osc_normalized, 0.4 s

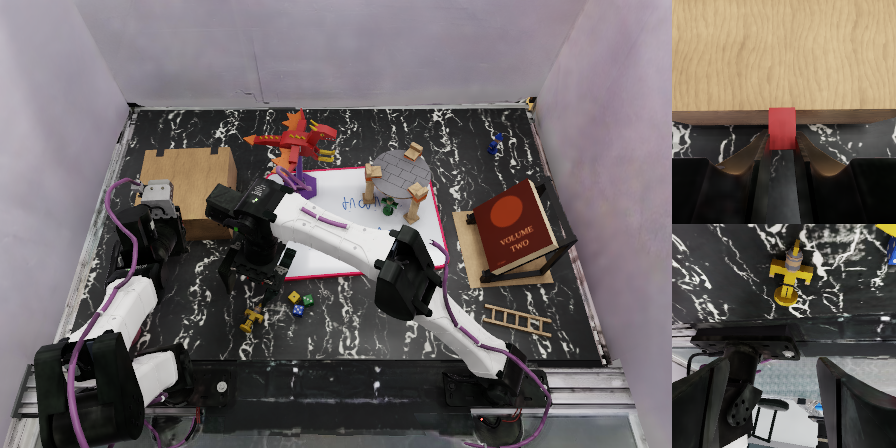R 159 175 113, -13 20 -97, -31 -94 -15, 67. L 313 348 89, 86 4 -51, 5 -100 0, 18. Camera -168 12 930, 51 -1 -86, 0 -100 1

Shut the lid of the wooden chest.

[0.004, 0.002, -0.100, -0.063, 0.023, -0.042, -0.48, 0.000, 0.000, 0.003, 0.000, 0.000, 0.000, 0.69]
